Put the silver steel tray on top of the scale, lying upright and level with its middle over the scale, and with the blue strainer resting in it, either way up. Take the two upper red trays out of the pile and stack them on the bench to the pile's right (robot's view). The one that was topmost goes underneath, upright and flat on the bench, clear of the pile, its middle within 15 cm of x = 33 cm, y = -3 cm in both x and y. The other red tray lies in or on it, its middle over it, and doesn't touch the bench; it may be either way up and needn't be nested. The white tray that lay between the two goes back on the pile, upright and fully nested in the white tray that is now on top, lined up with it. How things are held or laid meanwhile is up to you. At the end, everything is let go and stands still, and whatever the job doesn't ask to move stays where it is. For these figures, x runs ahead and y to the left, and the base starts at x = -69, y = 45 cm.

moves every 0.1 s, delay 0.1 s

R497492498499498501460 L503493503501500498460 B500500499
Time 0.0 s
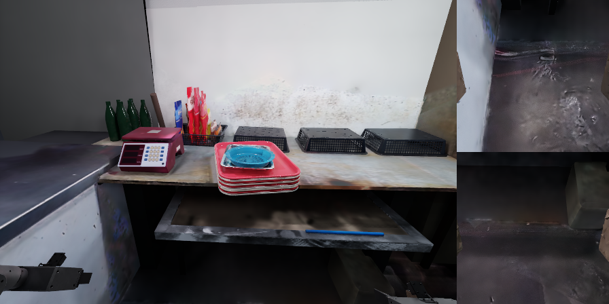C522 R614640342500565576600501499078e612613196 L394635347501580559600499499078e386630234 E500521

R495485497498496502460 L504486505501500495460
R491474496498494503463 L508476508501501493460
R488466494497492504479 L510469511502501491475
R486459493496490504492 L513462515503502489490
R484454492496489505500 L514459516503502488500
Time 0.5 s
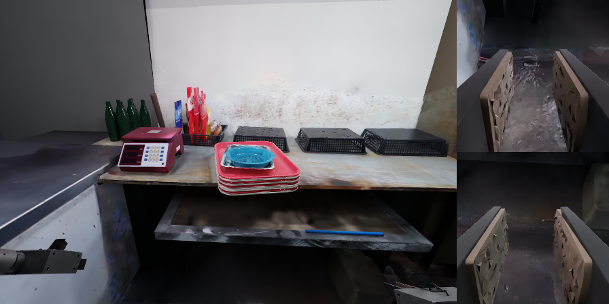C522 R608627339488568572599507510024e622615202 L399623351513578561599488496020e385632246 E500521

R484453493496489505500 L515457516503502487500
R484452493496489505500 L515456516503502487500
R483451494497488505500 L515456517504502487500
R483452494497488504500 L515457516504503487500
R483451493497489504500 L515456516503503488500
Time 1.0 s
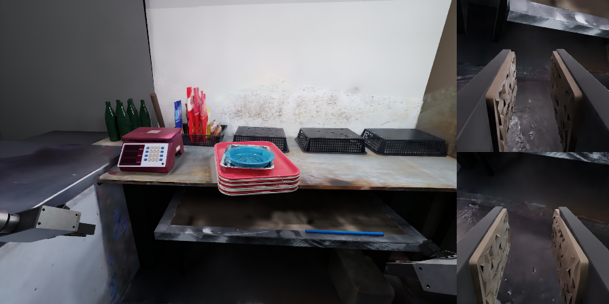C522 R597600333464572560593519532023e647617240 L408597359536568564592462488018e385629277 E500521

R483451493497488505500 L515456516503502488500
R483451493497488505500 L515456516503502487500
R483450493497488505500 L515457515503502487500
R483451493497488505500 L515457515503502487500
R483451492497488505500 L515456515503503487500
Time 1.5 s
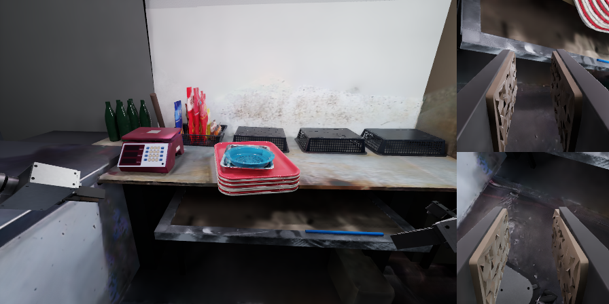C522 R587575328446571544581531550023e663602279 L417574367553554565580443482018e389621300 E500521

R483451492496488505500 L515456515503503487500
R482451492496489505500 L515457516503502487500
R486459493498491504500 L512465513502502490500
R489469495499493503500 L509474509501502492500
R494483498499496502500 L505487505501501495500
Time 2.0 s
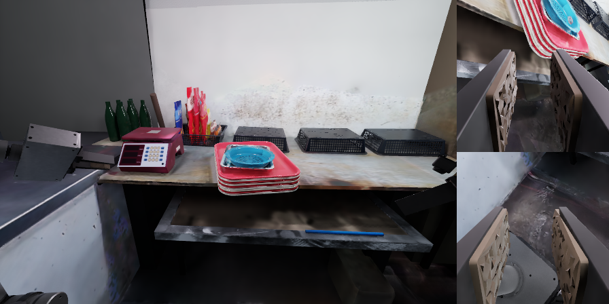C522 R579553324434569528568540561023e668584299 L423554374565540564567429476018e393612314 E500521

R499495500 L501497502
hold
hold
hold
R501498500
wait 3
B504498501
B508495503
B513493504
B515491504
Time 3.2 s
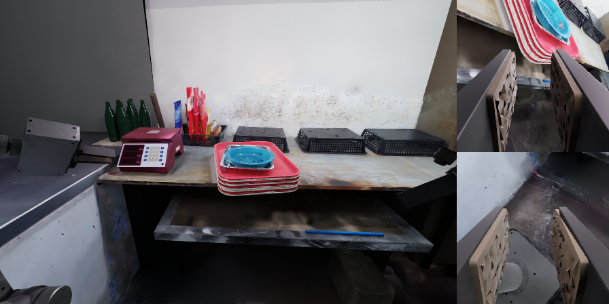C522 R579552325433569528567541562023e668581302 L424553375566538565566429476018e394611316 E500521

B516490505
B516490505
B516490505
B516490505
B516490505
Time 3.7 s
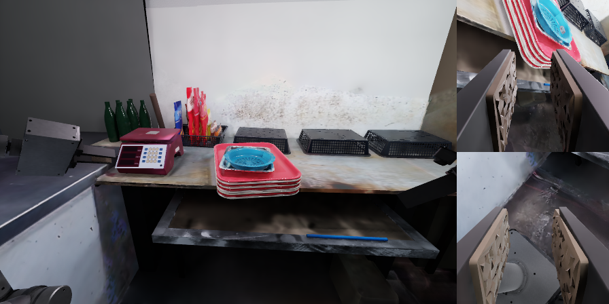C521 R577550323433569528568541561023e666580300 L422551374566538565565429475018e392609315 E500521

B516490505
B516490506
B516490506
B516490505
B516490505
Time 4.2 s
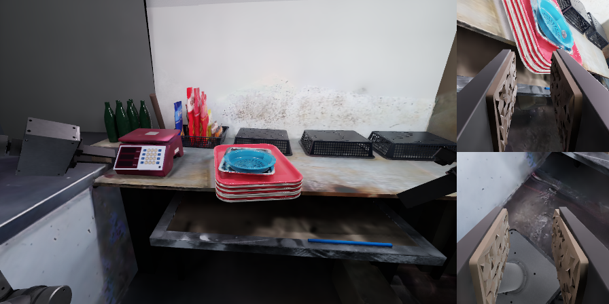C522 R578552323433569528567541561023e667581300 L423553374566538565565429475018e393611315 E500521

B516490505
B516490506
B516490506
B516490505
B517490505
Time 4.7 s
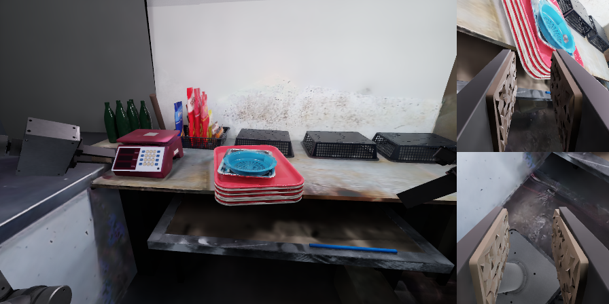C521 R576551322433569528568541561023e665580298 L422552374567538564565429475018e392610316 E500521

B517490505
B516490505
B516490505
B516491505
B516491506
